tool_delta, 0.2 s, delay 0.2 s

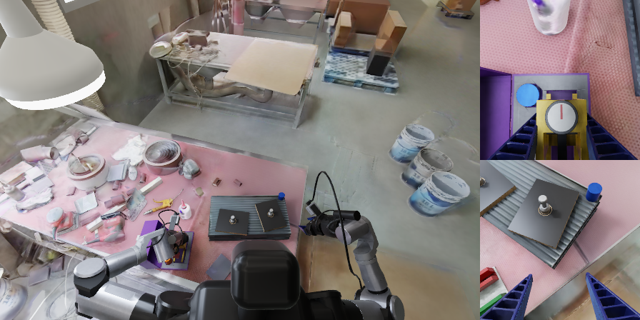R 328 984 476, -40 76 51, 79 0 61, 62. L -289 1136 466, 2 86 52, 100 0 -4, 48. Camera 1234, 1 75 66, 100 -2 0

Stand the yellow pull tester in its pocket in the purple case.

R500500500500500500501 L497498509501499500485
